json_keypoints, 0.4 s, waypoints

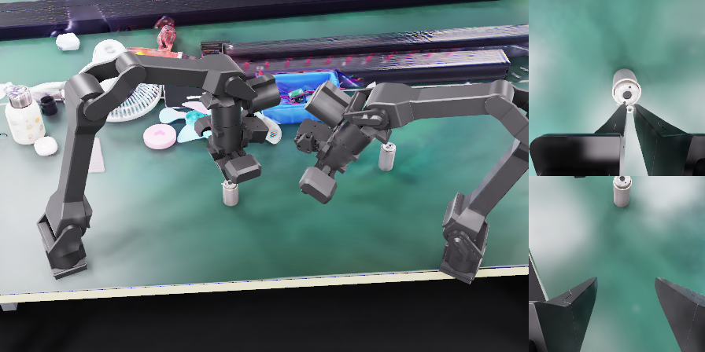R 111 -92 128, 18 45 -88, 93 -37 0, 53. L 172 77 84, -1 3 -100, -88 -48 -1, 5. Camera -828 -13 1036, 72 1 -69, 1 -100 0
{"right": {"points": [89.7, -145.8, 232.8, 76.8, -78.6, 127.6, 144.9, -105.3, 127.6]}, "left": {"points": [172.8, 74.0, 203.8, 160.7, 71.2, 83.8, 182.7, 83.3, 83.9]}}

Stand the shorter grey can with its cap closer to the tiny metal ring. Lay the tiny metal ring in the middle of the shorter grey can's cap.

{"right": {"points": [89.8, -145.6, 232.9, 76.8, -78.4, 127.7, 145.0, -105.2, 127.7]}, "left": {"points": [175.2, 70.6, 188.5, 165.3, 68.3, 68.5, 183.8, 78.6, 68.6]}}
